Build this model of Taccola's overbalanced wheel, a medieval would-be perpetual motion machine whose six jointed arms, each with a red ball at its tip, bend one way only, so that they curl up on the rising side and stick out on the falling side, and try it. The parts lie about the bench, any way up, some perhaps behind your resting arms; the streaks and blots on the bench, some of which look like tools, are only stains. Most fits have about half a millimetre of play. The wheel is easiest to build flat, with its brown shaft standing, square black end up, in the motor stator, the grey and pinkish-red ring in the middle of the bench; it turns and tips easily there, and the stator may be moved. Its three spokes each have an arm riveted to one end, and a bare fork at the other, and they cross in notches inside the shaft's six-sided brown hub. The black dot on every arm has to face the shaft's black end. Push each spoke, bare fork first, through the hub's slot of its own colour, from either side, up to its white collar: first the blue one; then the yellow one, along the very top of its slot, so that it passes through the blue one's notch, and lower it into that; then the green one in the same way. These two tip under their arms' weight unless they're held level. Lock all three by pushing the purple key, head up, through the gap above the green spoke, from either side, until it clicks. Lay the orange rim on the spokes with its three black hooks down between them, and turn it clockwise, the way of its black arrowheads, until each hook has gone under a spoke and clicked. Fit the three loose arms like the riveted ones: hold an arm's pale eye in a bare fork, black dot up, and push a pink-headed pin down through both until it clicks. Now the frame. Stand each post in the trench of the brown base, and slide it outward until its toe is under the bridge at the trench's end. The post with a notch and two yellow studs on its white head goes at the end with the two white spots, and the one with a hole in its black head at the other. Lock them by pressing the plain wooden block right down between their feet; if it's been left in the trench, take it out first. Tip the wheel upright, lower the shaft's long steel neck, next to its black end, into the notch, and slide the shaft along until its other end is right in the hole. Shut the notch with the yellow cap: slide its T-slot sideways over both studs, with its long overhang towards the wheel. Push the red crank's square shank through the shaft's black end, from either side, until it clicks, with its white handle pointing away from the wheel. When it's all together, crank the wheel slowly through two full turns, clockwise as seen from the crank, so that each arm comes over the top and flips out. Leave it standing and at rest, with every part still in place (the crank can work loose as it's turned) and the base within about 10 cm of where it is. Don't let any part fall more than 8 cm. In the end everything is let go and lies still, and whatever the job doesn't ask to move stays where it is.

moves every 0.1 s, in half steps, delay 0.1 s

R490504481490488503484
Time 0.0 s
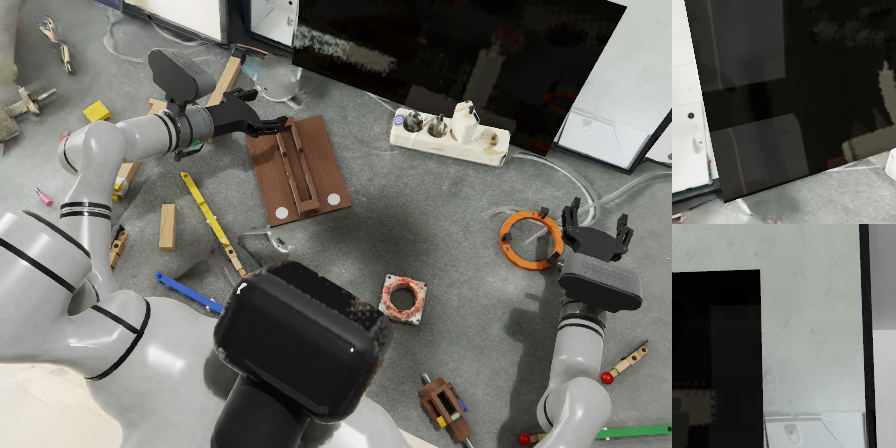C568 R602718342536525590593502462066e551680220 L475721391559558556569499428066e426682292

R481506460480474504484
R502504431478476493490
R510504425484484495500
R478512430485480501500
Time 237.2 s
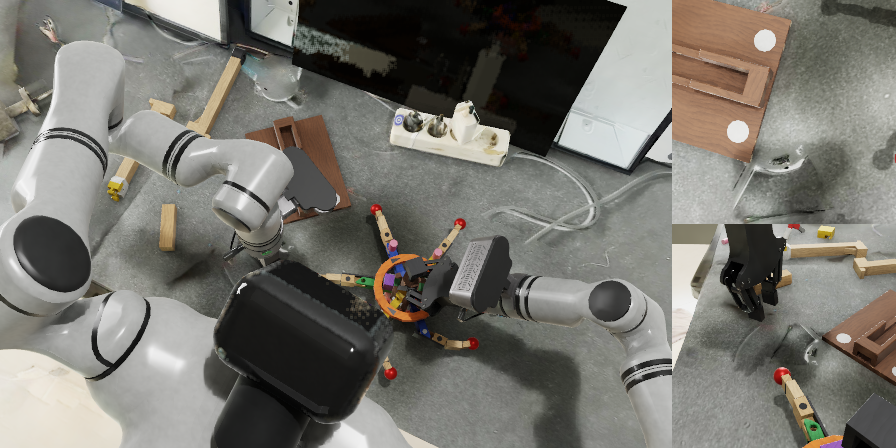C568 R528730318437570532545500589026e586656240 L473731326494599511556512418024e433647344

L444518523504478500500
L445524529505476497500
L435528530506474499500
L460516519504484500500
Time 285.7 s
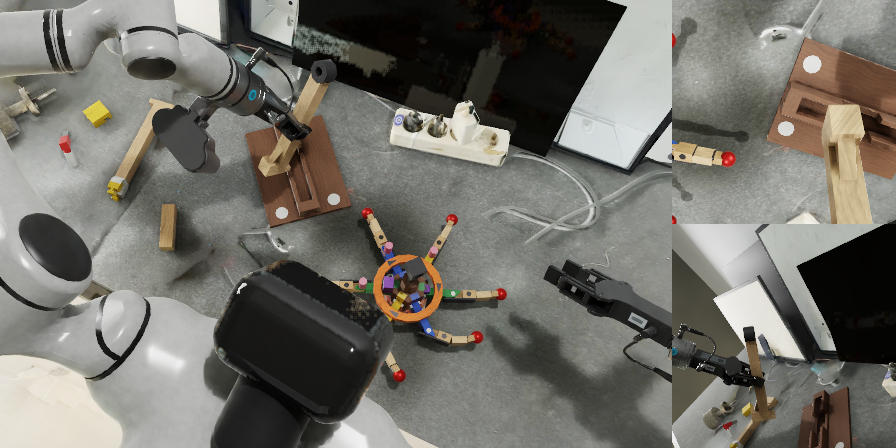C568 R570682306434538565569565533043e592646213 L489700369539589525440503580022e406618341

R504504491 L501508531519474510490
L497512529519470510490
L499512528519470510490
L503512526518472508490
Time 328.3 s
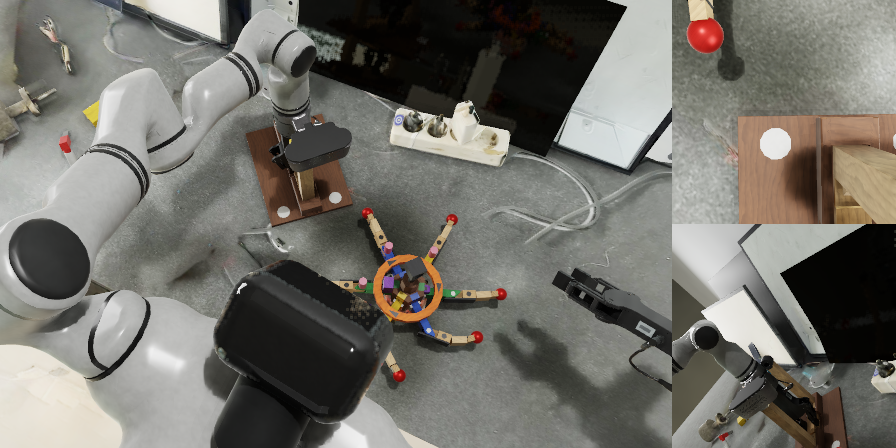C568 R572682305435538566568567529043e591648211 L486748377500600501404501473022e451653339

L499500498
hold
hold
hold
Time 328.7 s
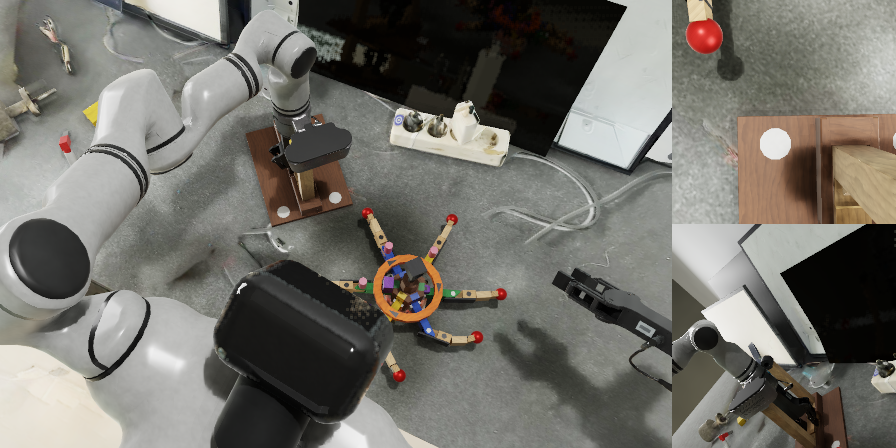C568 R572682305435538566568567529043e591648211 L486748377500600501404501473022e450653339

hold
L500504500497498499490
L499506498496496497490
L500500500500500500490
hold
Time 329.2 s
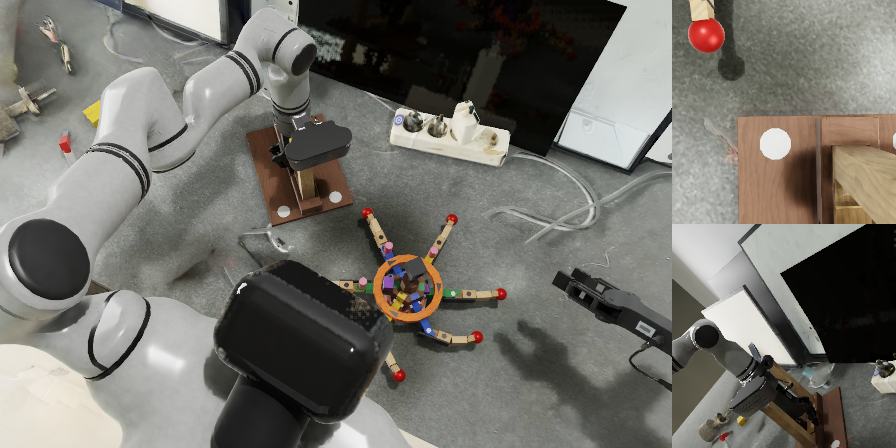C568 R572682305435538566568567529043e591648211 L486748377500600501404501473022e451652339

hold
hold
hold
L500500500499498498514
L500500500499498498507
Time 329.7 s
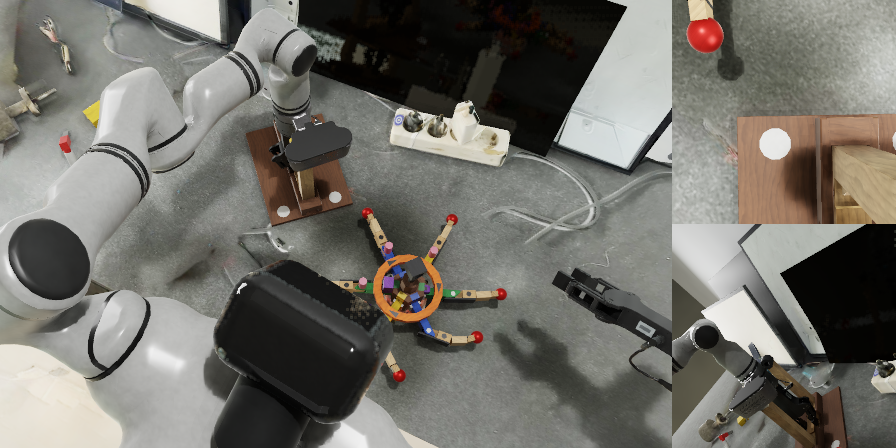C568 R572682305435538566568567529043e591648211 L486748377500600501404500473022e451652339

L500500500503500501505
L498500501508500502500
L497500499508500502500
L495502498506500503500
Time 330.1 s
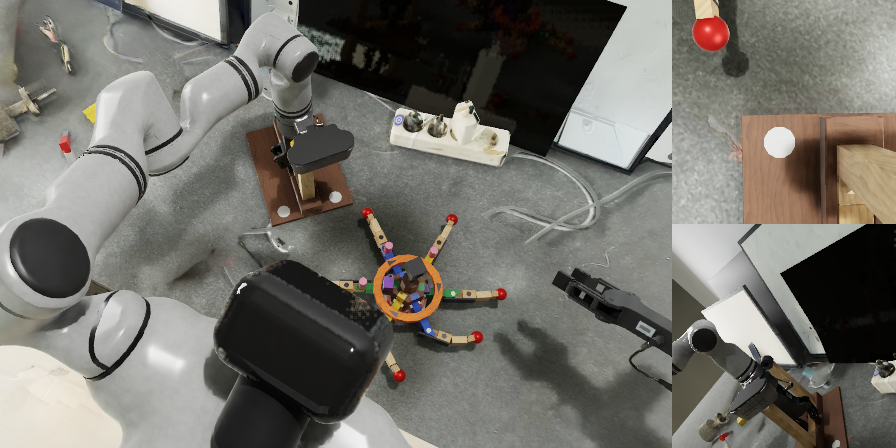C568 R572682305435538566568567529043e591648211 L486748378500600504404501472029e449653339

hold
hold
hold
hold
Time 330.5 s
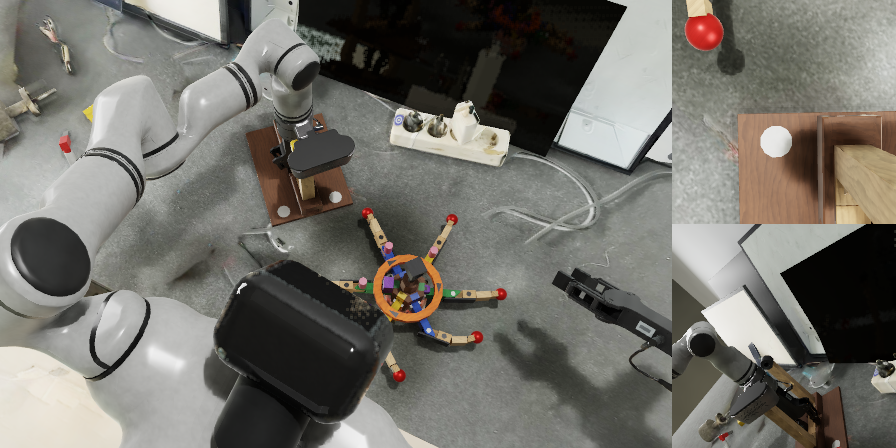C568 R572682305435538566568567529043e591648211 L486748377499600507404501473029e448654339

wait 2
L500468500
L500438500
L500418504501498497509
L497412504500496496509
L498400501497492490506
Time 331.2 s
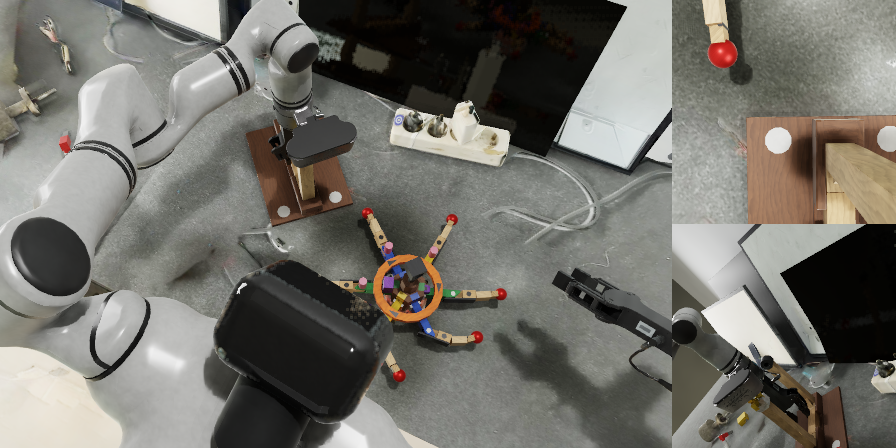C568 R572682305435538566568567529043e591648211 L487735376500600506404502472034e444651341

L499390498495486487500
L502386492494484485500
L507386487493486483500
L514388479490486478500
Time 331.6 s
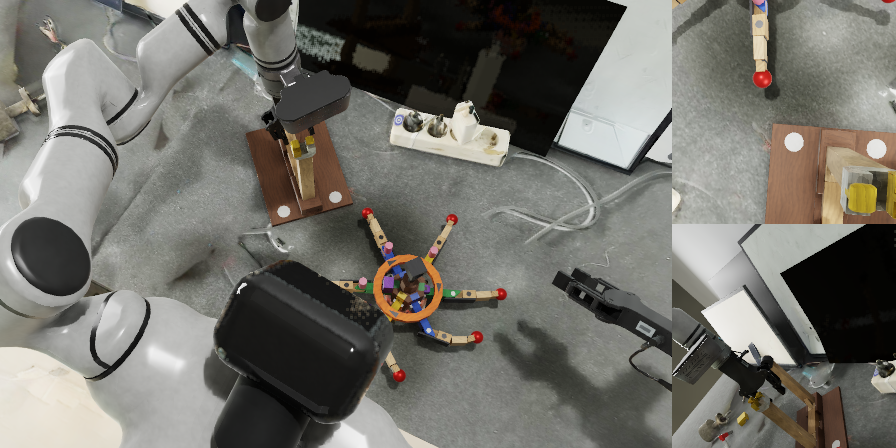C568 R572682305435538566568567529043e591648211 L488713374510600502408510462037e438645345

L519390472488482477500
L522402461485482476500
L527408454485484472500
L531426447482484471500e462490500
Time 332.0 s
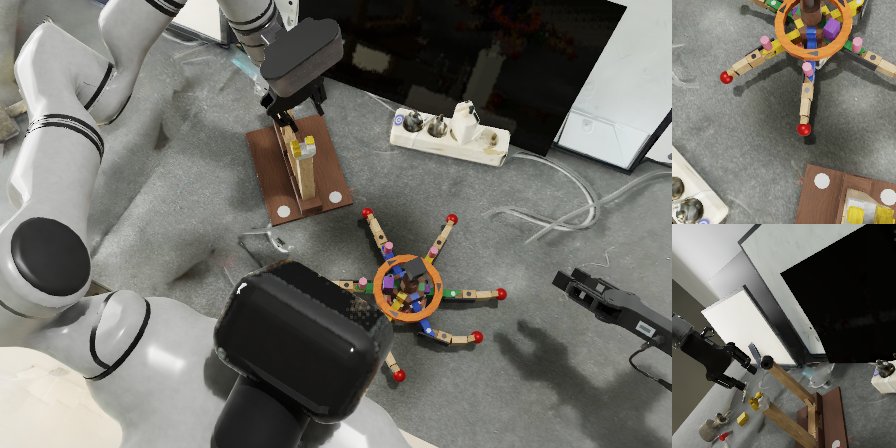C568 R572682305435538566568567529043e591648211 L493691367528596495417521449037e434640347

L530442445481484474500e457496496
L532456445481484474500
L533468444480484472500
L521488464486492482500
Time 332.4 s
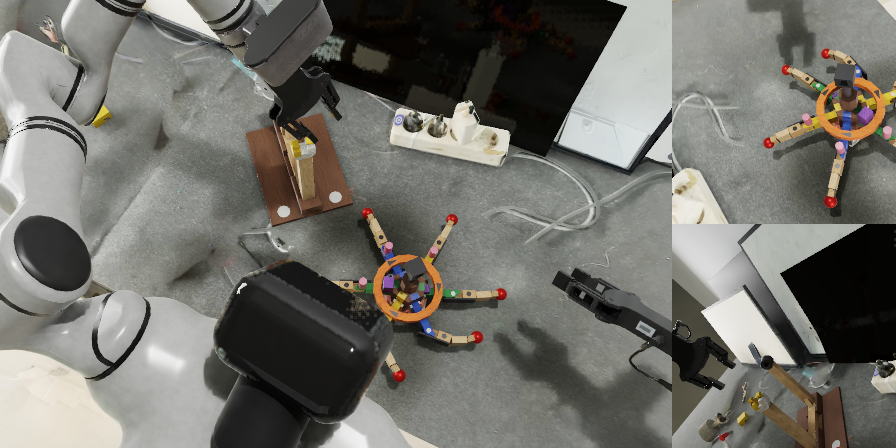C568 R572682305435538566568567529043e591648211 L499680356547587487429529435037e427641345

L522498461486494482500e474526482
L533496448480488475500e469544471
L535506438474486473500
L538516439474488473500
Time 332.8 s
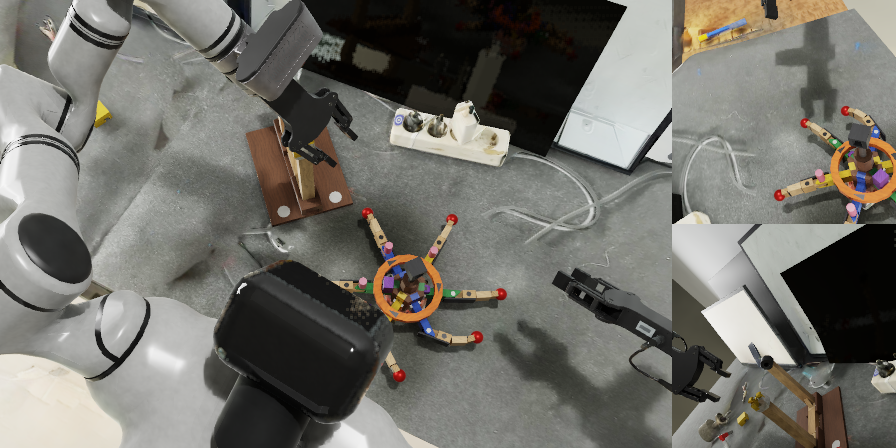C568 R572682305435538566568567529043e591648211 L505679346561577481439530427037e422649340

L522512461484494483500
L521520466483492484500
L529530457478490480500
L522530461481492485500
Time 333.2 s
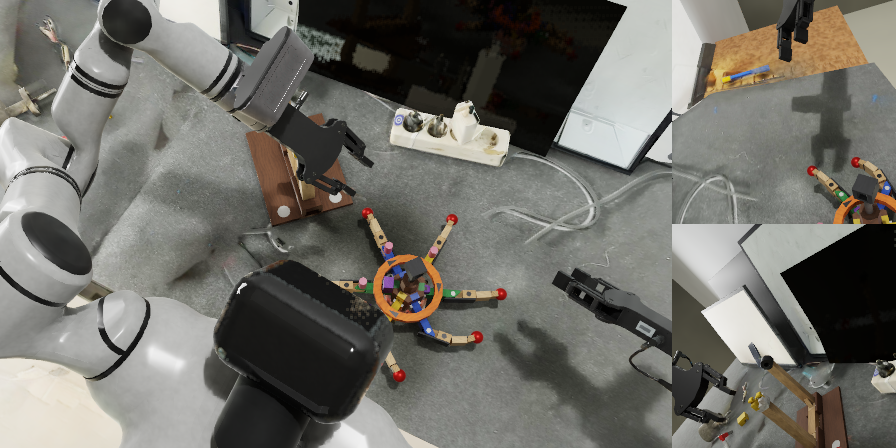C568 R572682305435538566568567529043e591648211 L510682337572565476448527419037e420661331

L521532466483494484500
L524544464481492481500
L521548466478492485500
L519550472479492486500e500532441
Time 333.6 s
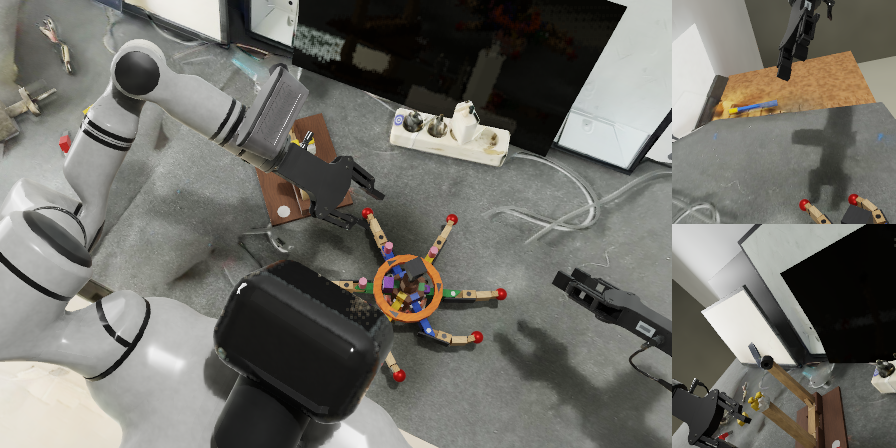C568 R572682305435538566568567529043e591648211 L515691329580552471455522414037e420672317

L518556474479492486500
L515562474477492487500
L513538482485496492500
L510538488487496493500
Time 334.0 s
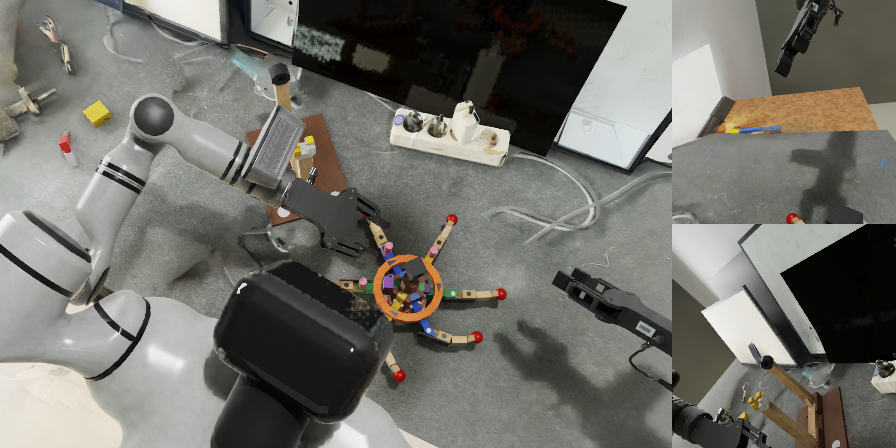C568 R572682305435538566568567529043e591648211 L518702324585541468460514410037e421678306

L510554490485496490500e500504487
L509566486482496492500e500502491
L504544495488496495500
L505534497491496496500
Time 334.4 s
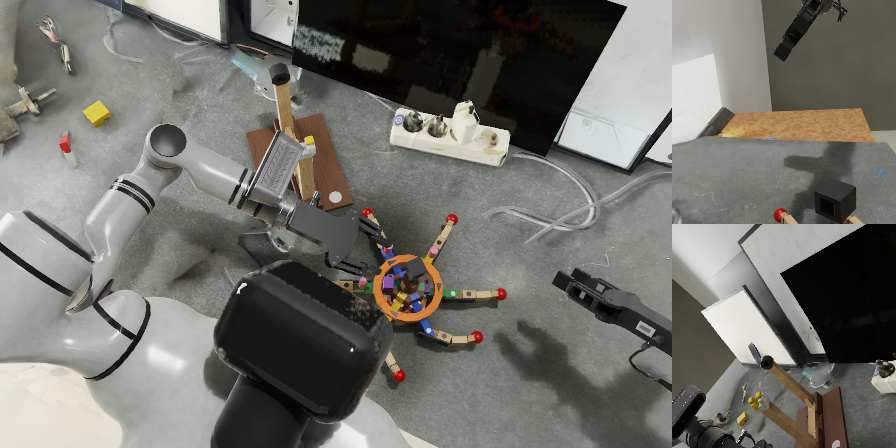C568 R572682305435538566568567529043e591648211 L519713321588533466462507408037e422679304

L505532497492498493500
L504532500491498496500e504496516
L504522500494498497500e500494518
L500520504496498497500
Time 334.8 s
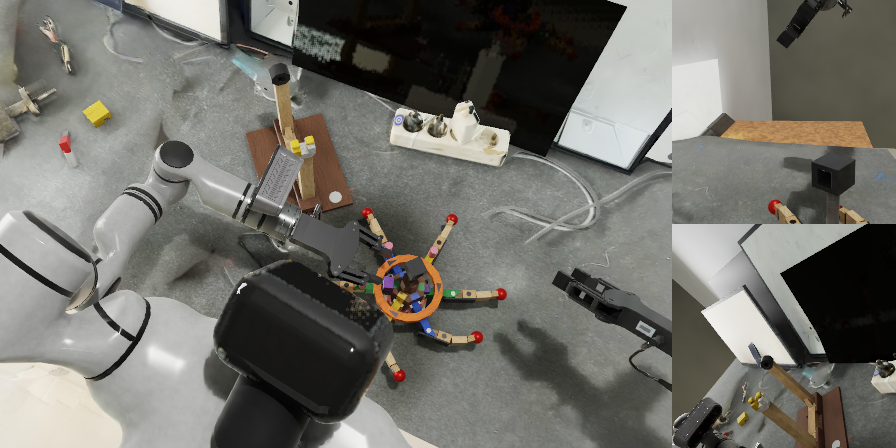C568 R572682305435538566568567529043e591648211 L520720320590528466463503407037e424679305

L502518504
L503514501497500499500
L503512501496498497500
L503512501
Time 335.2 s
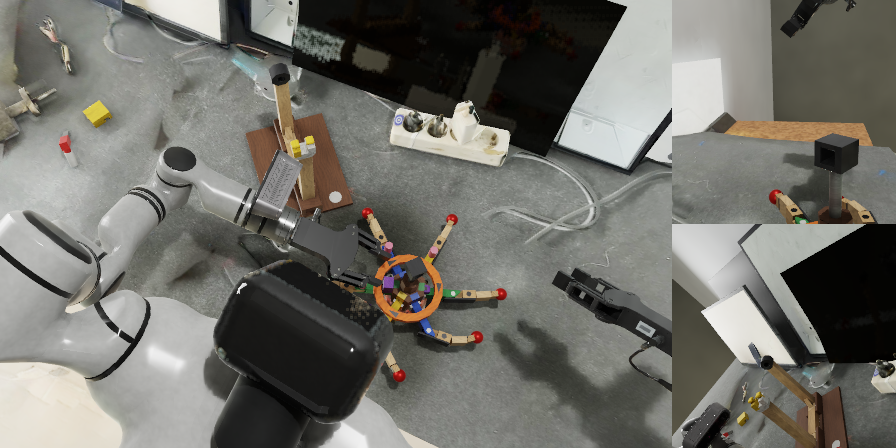C568 R572682305435538566568567529043e591648211 L520724320590527466464501407037e425678307

L503510501496500497500e502494517
L503506501e498494517
L499504507
L500500504
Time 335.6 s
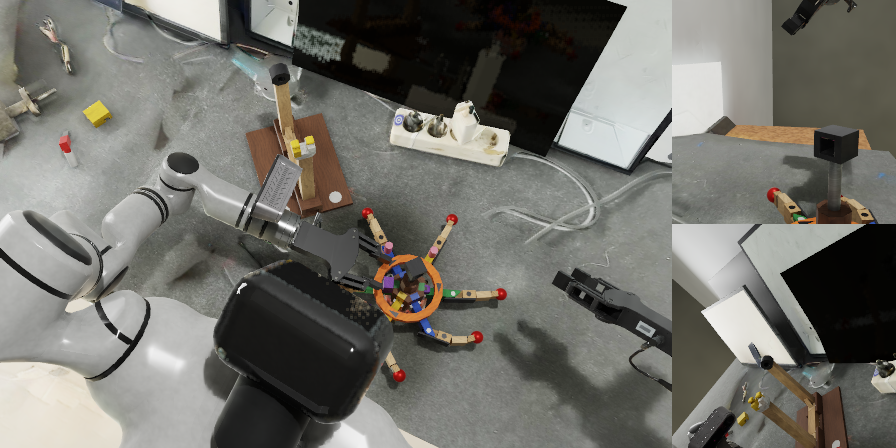C568 R572682305435538566568567529043e591648211 L520726320590525465464500407037e426678309

hold
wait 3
L519506497
L536508490
L539508484
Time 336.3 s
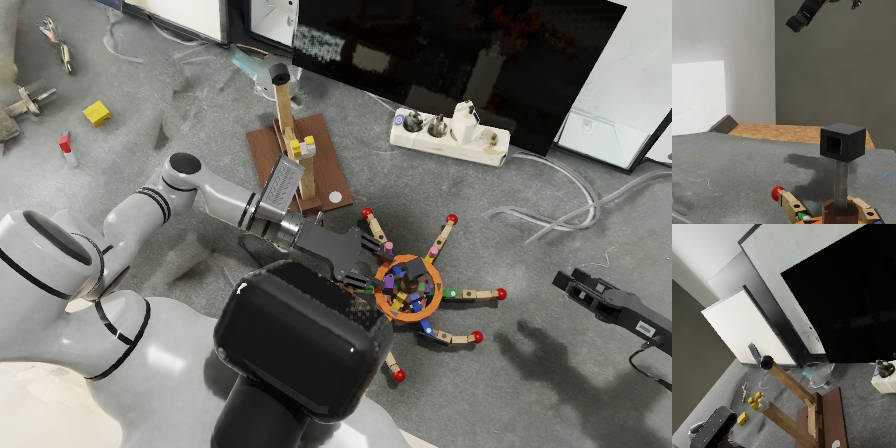C568 R572682305435538566568567529043e591648211 L523726320591525466465500406037e427678309

L522504490
L518504491
L520506491
L519506490e502498508
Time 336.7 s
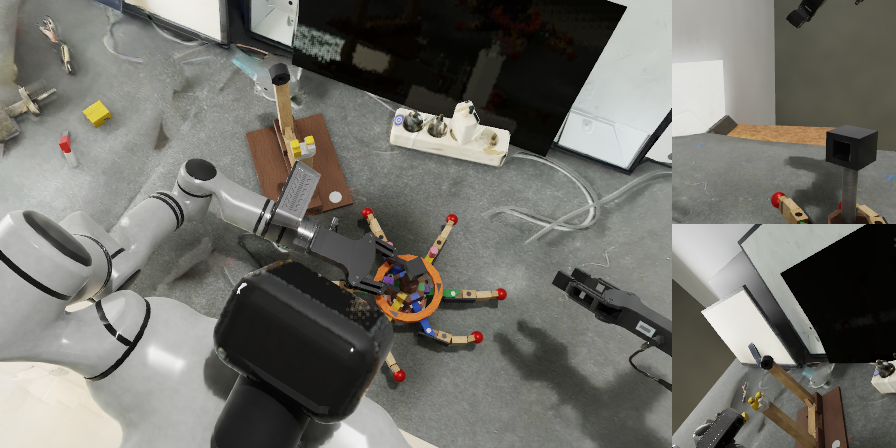C568 R572682305435538566568567529043e591648211 L527727318591525466465500406037e430679309

L512504493e497496511
L510504502
L512504501
L515504494
